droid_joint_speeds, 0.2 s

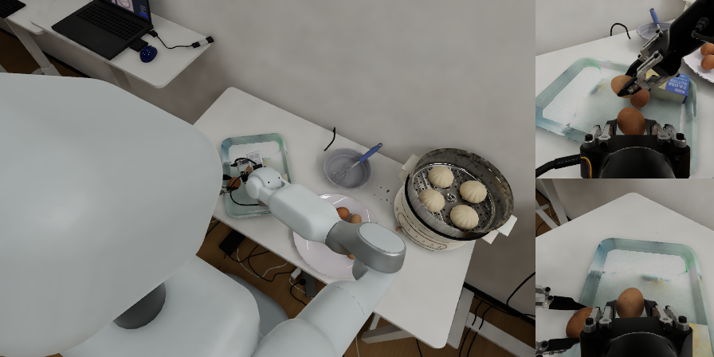R joints 3 76 -69 83 88 -28 30, 511 182 80, 43 48 -77, 74 -67 0, 44. L joints 17 -19 65 -110 -67 -2 -17, 438 212 69, 65 -39 -65, -51 -86 0, 45. Camera 31 -186 1071, 42 26 -87, 53 -85 0

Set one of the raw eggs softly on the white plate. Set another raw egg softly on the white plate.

[-0.03, -0.63, -0.02, 0.73, 0.20, 0.18, 0.46, 0.63, -0.09, -0.23, -0.04, -0.21, 0.02, 0.30, -0.27, 0.61]
